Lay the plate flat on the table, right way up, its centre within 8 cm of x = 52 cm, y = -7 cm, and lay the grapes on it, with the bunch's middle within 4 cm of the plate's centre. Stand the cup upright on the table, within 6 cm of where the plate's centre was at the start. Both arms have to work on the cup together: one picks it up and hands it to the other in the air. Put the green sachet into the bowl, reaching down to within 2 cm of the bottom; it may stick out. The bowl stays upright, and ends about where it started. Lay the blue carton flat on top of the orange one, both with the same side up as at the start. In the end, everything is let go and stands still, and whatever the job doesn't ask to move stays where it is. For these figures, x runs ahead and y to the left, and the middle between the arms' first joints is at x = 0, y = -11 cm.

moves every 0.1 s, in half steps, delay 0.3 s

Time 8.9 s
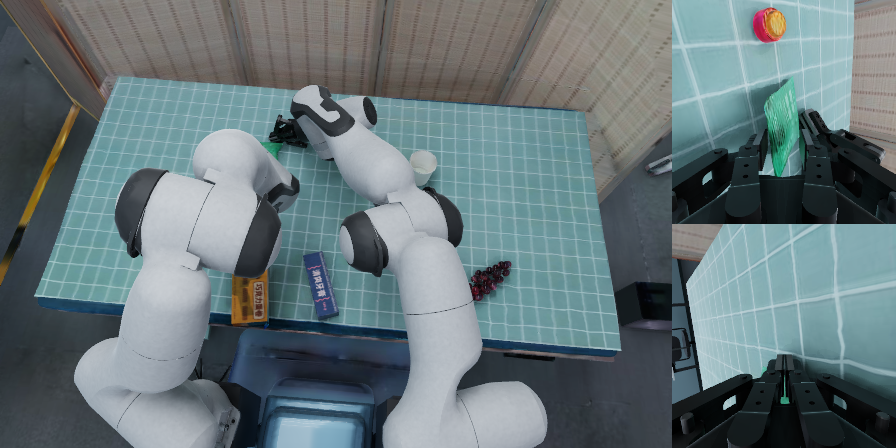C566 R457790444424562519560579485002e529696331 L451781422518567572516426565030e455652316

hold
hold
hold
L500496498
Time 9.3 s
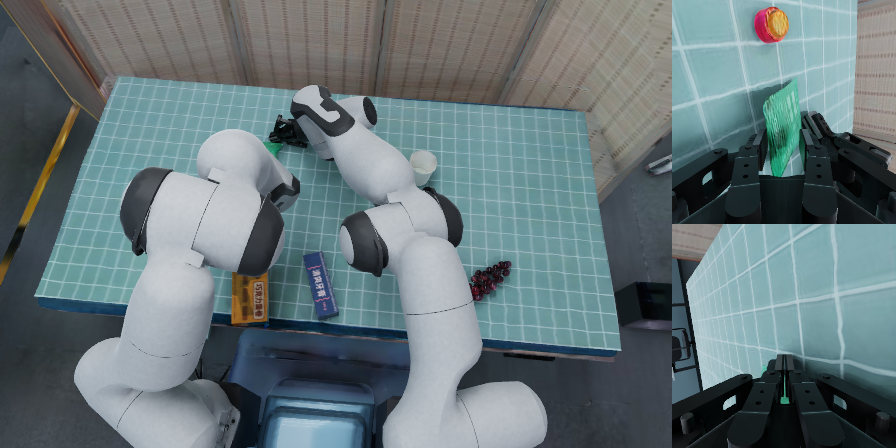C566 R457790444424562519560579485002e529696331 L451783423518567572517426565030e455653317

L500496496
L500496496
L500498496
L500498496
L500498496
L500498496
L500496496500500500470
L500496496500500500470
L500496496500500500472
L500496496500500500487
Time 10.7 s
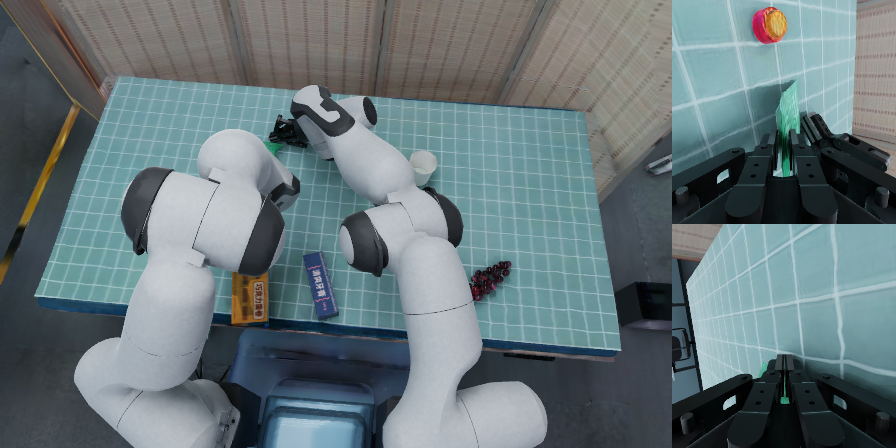C566 R457790444424562519560579485002e529696331 L451783424518567572517426565009e456654317

hold
hold
L496502502
hold
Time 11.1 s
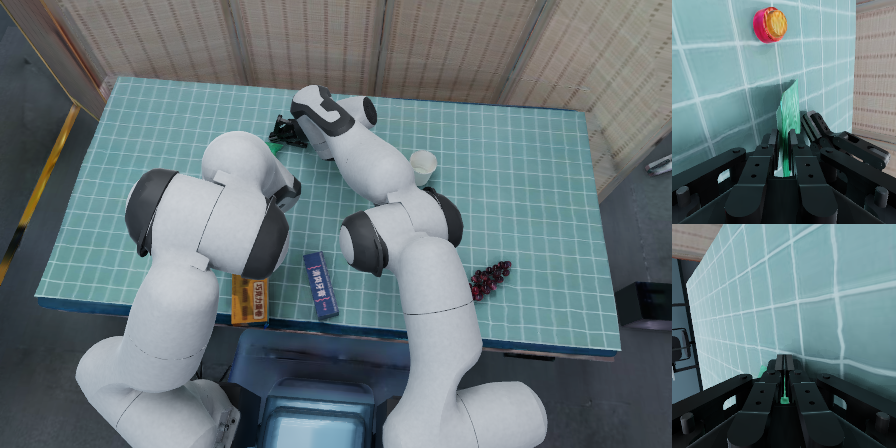C566 R457790444424562519560579485002e529696331 L451782423518567572517426565008e457653316

hold
hold
hold
hold
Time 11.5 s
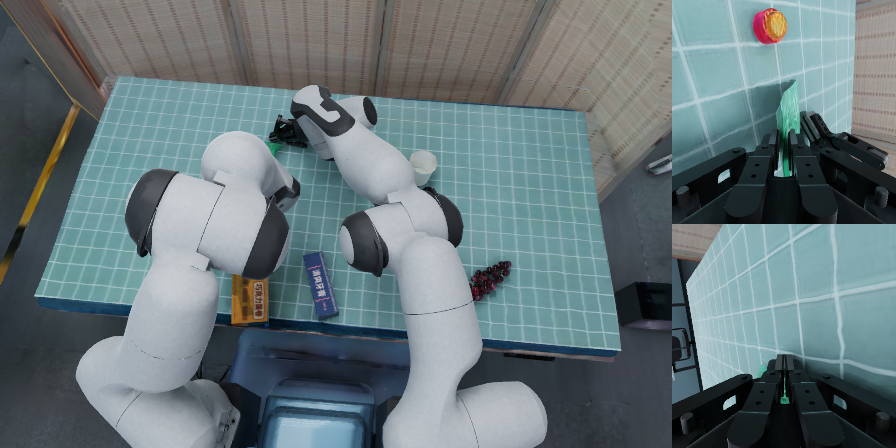C566 R457790444424562519560579485002e529696331 L451782423518567572517426565008e457653316

R514484501
R528468505
R552442502494508498499 L506480498
R568416499488514499499 L510458496498504500492
R587390484476526495540 L531422481494516504492
R601372471466538492540 L548390466490528508492e457424436
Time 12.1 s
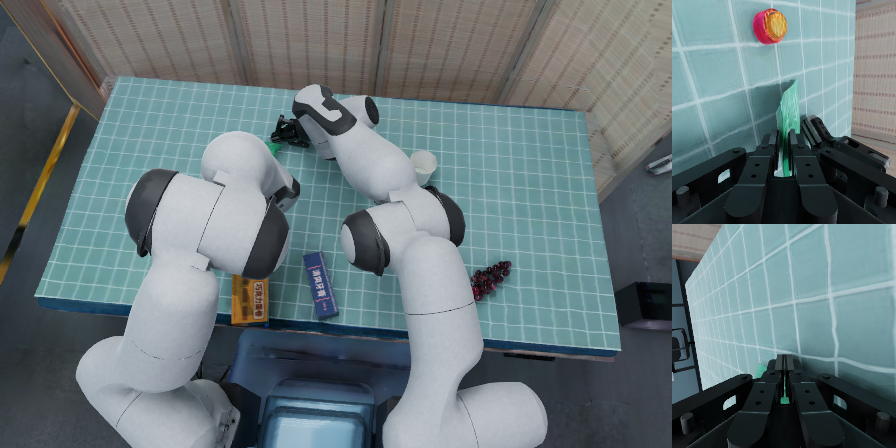C566 R459789444424562519560578484002e530694331 L451782423518567572517426565008e457653316

R622374456457546488540 L575366442486540511492e438406415
R636382446453552484540 L595356423487550513492
R651414437451554484540 L614374405487556513492
R659442434451556486540 L621396394487558515492
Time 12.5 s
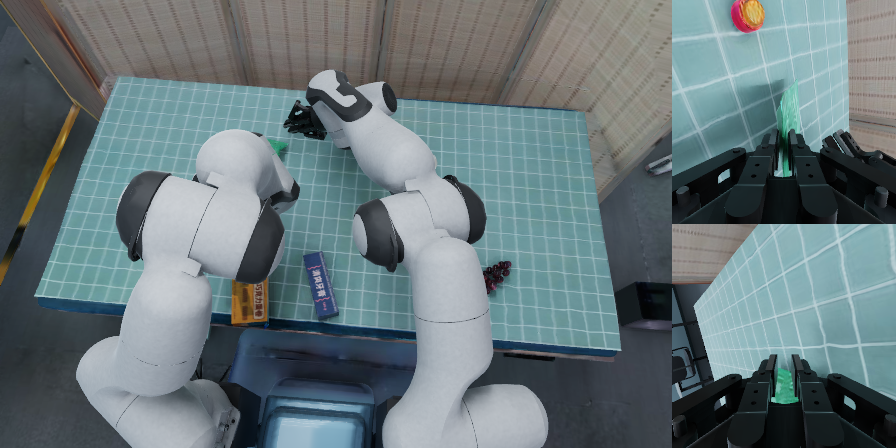C566 R472775444428566522558575468021e535679328 L455775422523570567526429565008e455649312

R661472432453554486533 L623434386487558515492
R659488434453554488520 L623462384487558517492
R657492439453552488507 L625482386487558517492
R656490445453552490500 L631488390487558517492
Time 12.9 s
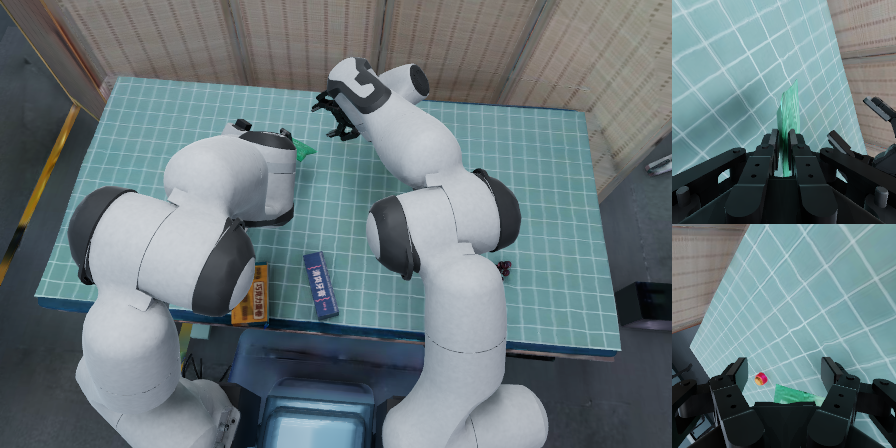C566 R495762437440576523551559437071e539660319 L475758411537578551550437560008e448637300

R654488449455554490500 L633486396487558515492
R652486453455554490500 L634482402489558515492
R650490455455554490500 L634482408489558513492
R648492457458554492500 L634484412490558510492
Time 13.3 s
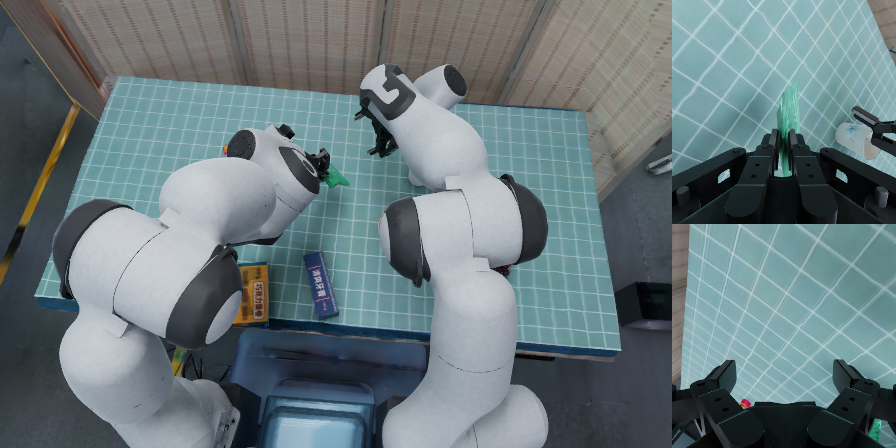C566 R521764426452586518534537414085e543652313 L496758393542586529573449546008e447633292

R633496466464548492500 L625484428492552508492
R617498474470542493500 L616486445494544506492
R583498486478530495500 L591490470498532504492
R556496497484524497500 L570496491500524502492
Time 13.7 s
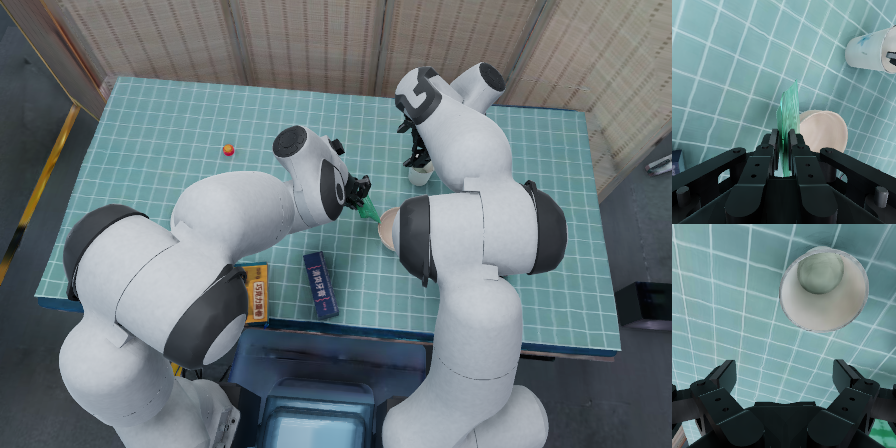C566 R546765417462592509510514402085e547649311 L516759375540591506588460525008e450633289

R526494509490514496500 L545498510502514500492
R509494516494508498500 L529496521504508500492
R499492520 L519490527506504498492
R497492522 L517486527506502496492
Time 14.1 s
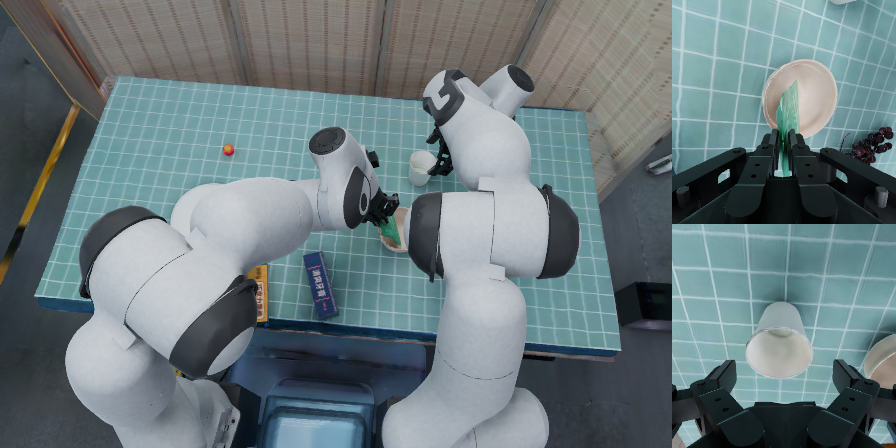C566 R561766412465594503495502400085e550648311 L528758365537593495593464511008e453634288

R497492524 L517484525506502496492
R497492524 L517484525506502496492
R499492524 L515486523506502496492
R499496522 L509494518
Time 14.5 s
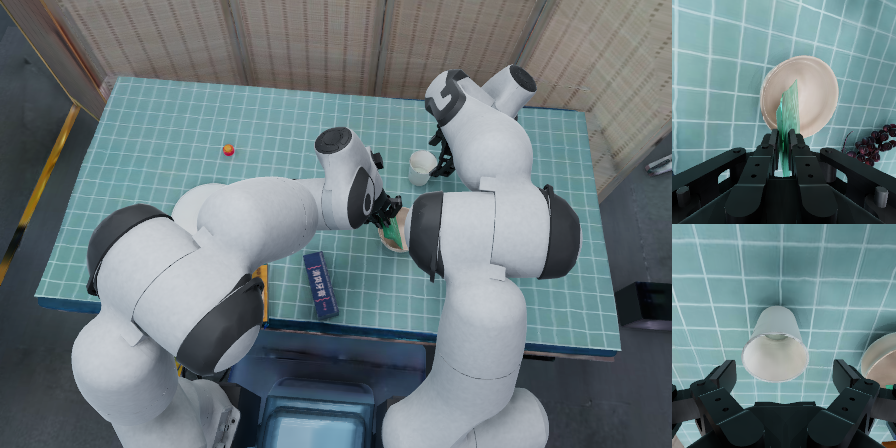C566 R561766411465594502493500400085e550649311 L529759365536593494593465509008e454635289

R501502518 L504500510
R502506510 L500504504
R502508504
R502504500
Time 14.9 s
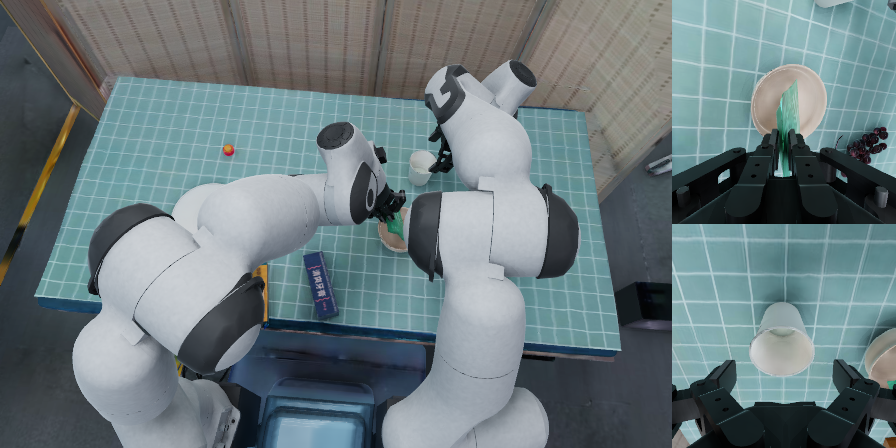C566 R561764413465594503492500400085e550649311 L531757367537593496593463509008e455635289

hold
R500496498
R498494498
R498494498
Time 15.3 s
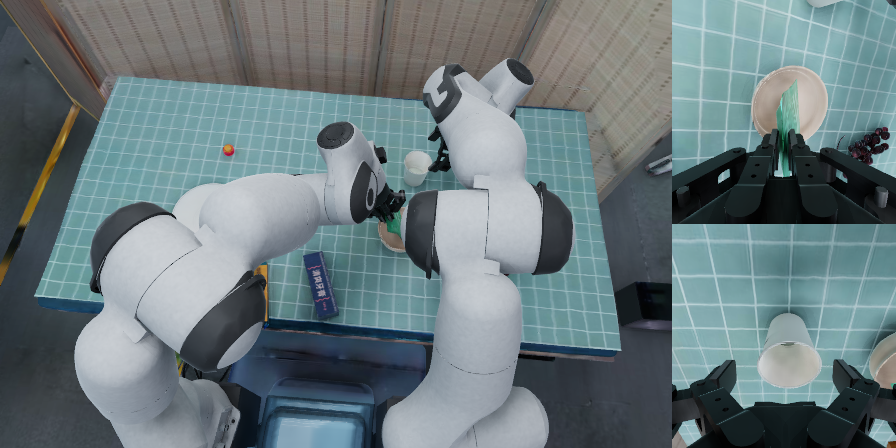C566 R561765414466594502493499400085e549650313 L531758368537593496593463507008e455635290

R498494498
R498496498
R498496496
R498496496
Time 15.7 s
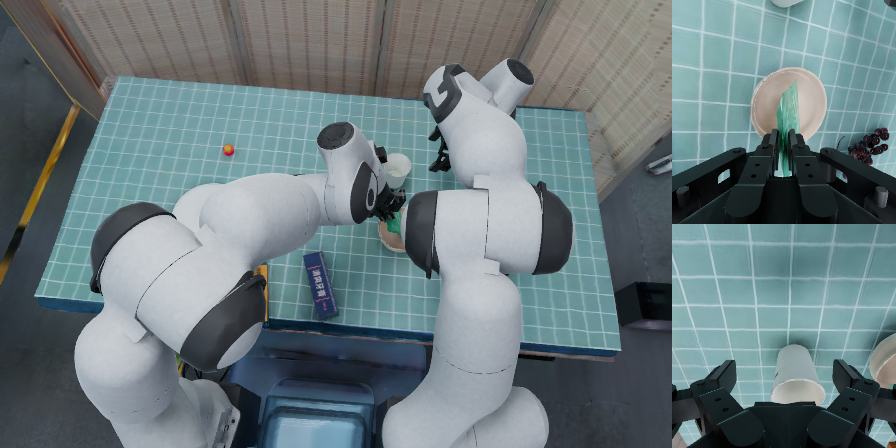C566 R562765414466594502493500400085e549651313 L531758368537593497593463507008e455635290

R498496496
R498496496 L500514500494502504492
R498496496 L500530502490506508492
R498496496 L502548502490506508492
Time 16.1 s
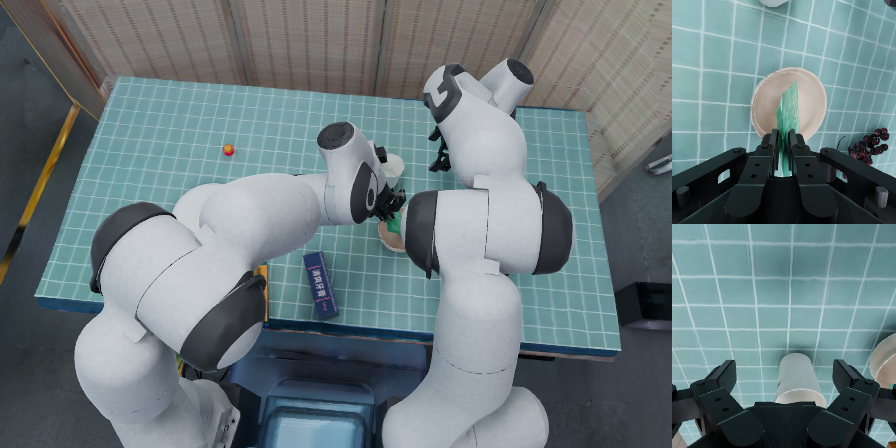C566 R562765414466594502493500400085e549651313 L531758368537593497593463507008e455635290

R498496496 L502560508492504508492
R498498496 L502560510494504506492
L504554510496502504492
R500502496 L509542512
R500502496 L511532512
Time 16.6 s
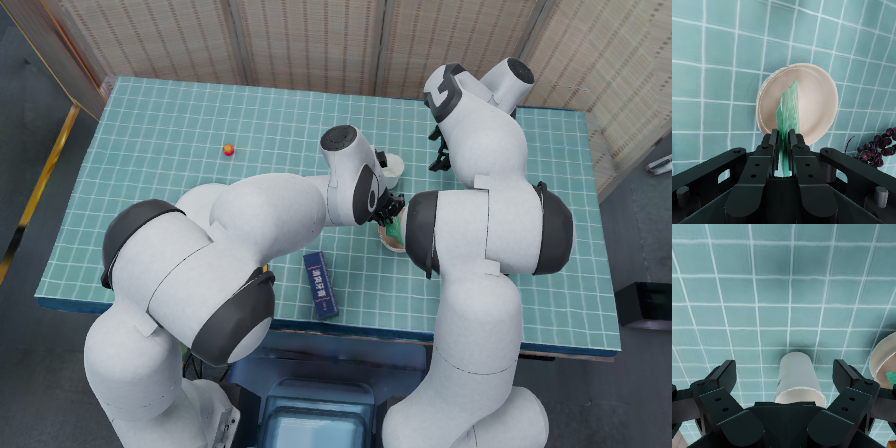C566 R561765415466594502493500400085e549650313 L531764367535594493594466507008e458637292

L510520510
L510510510
L508508506
L508506506
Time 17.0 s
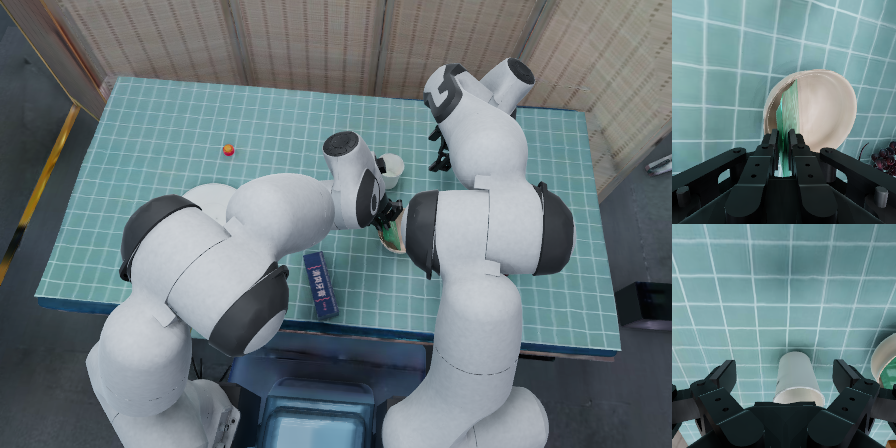C566 R561765414466594502493499400085e549650313 L531770368533594492594467507008e461640295

L508506506498500500516
L506506506498500500516
L506506506498500500516
L504504504498500500506
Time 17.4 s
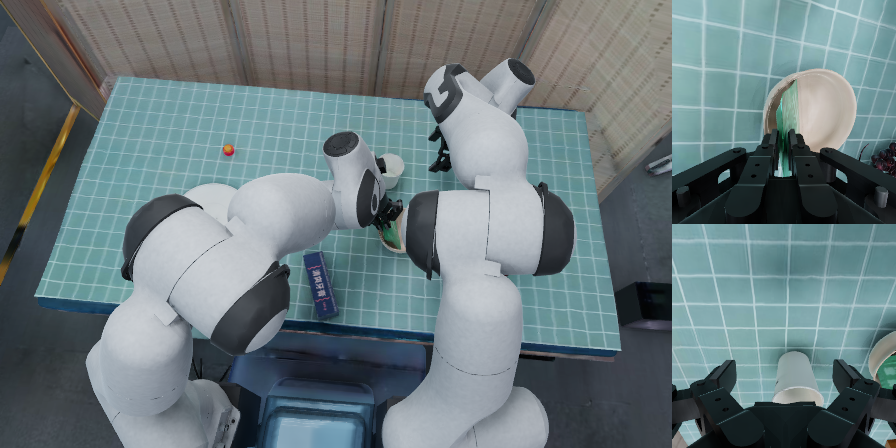C566 R561765414465594502493499400085e549650312 L531770368533594492594467507008e461640295

L504500502
L502496500
L500494498
L500494498
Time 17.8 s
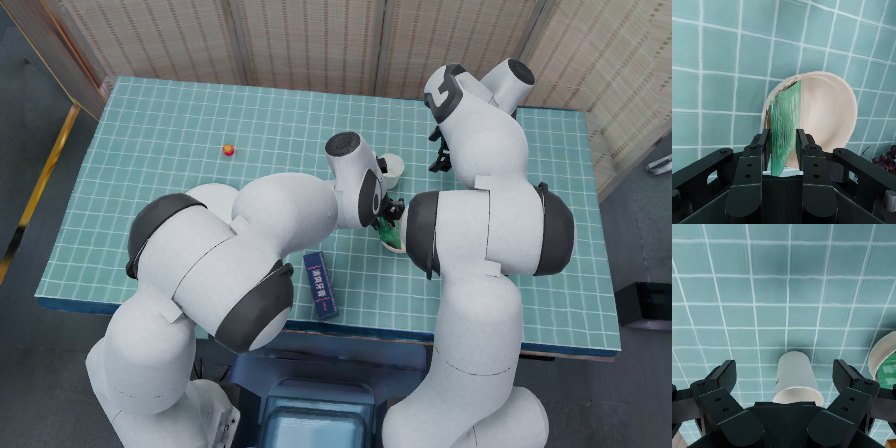C566 R561765414465594502493499400085e549650312 L532772369533594492594467507024e462641296

L498496498
L498496496
L498498496
L498498496
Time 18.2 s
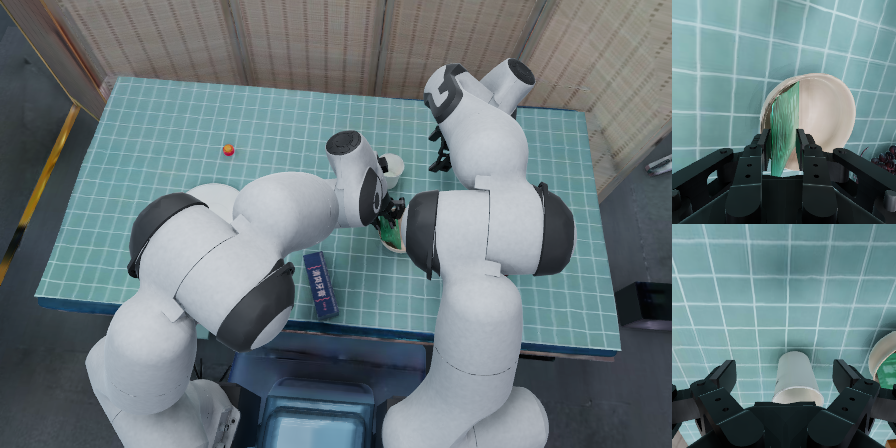C566 R561765414465594502492499400085e549650312 L532772369533594492594467507024e462642296

L498498498
L498498498
L498498498
L498498498
L498498498
L498498498
L498498498
L498498498
L498498498
L498498498
L498498498
L498498498
L498498498
L498500498
L498500498
hold
R482500497 L490478500
R466500496 L484456503
R435500489 L460436506502500498500
R411498484 L440426507
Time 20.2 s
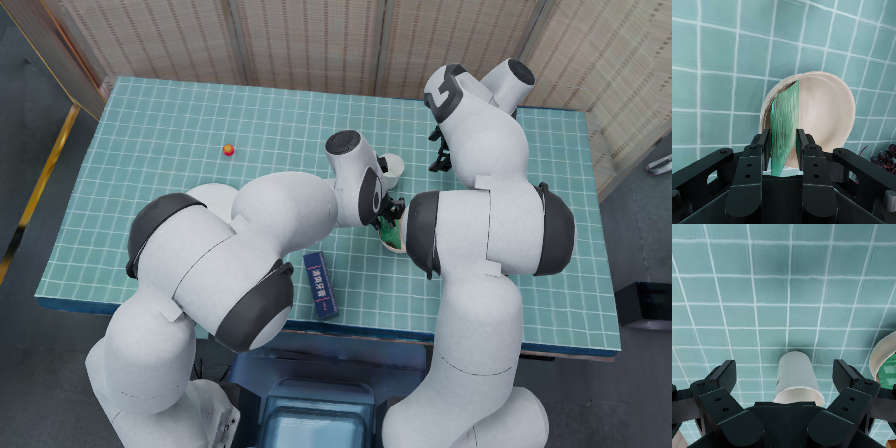C566 R561765414465594502493500400085e549650312 L532771369533594491594467507024e462641296

R403496481 L396450505506498494512
R403492477 L360476501507496488512
R425492479 L330502498507496484511
R447492482 L314516499509494482500
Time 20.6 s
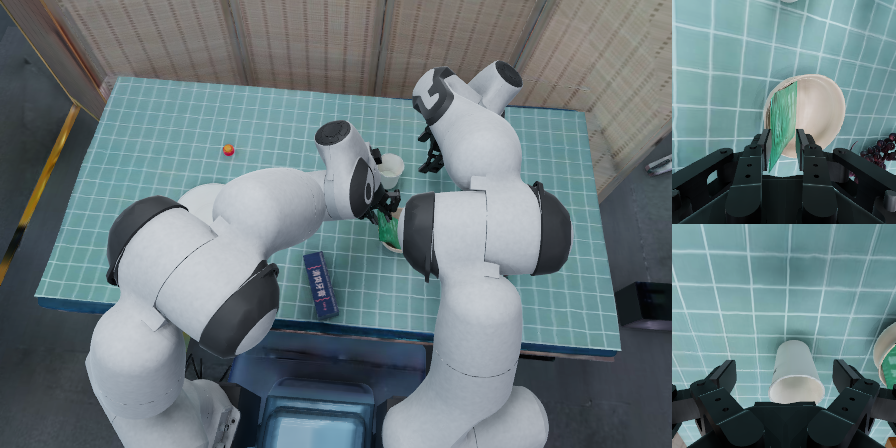C566 R553766414465593502494500400085e548649312 L527763370536593492593465509024e457637293

R473492487498506498500 L312518501511492481500
R492492490498506498500 L318516503513492481500
R500494494498506498500 L324512504513492479500
R500494496 L330510504511494479500
